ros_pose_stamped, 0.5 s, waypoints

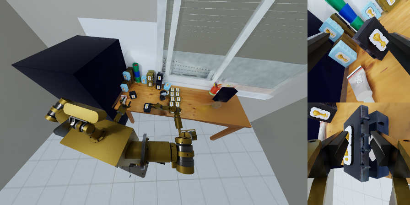R 517 -70 77, 28 76 -58, 13 -63 -76, 34. L 478 227 151, 98 13 -12, 1 -71 -70, 80. Camera -88 -302 1031, 57 17 -80, 30 -95 0
right_pose: {position: {x: 0.5168, y: -0.0697, z: 0.0775}, orientation: {x: -0.889, y: 0.001, z: -0.158, w: 0.429}}
right_gripper: {position: 0.0343}
left_pose: {position: {x: 0.4779, y: 0.2266, z: 0.1508}, orientation: {x: -0.710, y: 0.240, z: -0.595, w: 0.292}}
left_gripper: {position: 0.0804}

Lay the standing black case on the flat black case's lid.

right_pose: {position: {x: 0.5175, y: -0.1358, z: 0.0965}, orientation: {x: -0.888, y: -0.009, z: -0.139, w: 0.438}}
right_gripper: {position: 0.0748}
left_pose: {position: {x: 0.5130, y: 0.3155, z: 0.1891}, orientation: {x: -0.833, y: 0.194, z: -0.382, w: 0.351}}
left_gripper: {position: 0.0816}
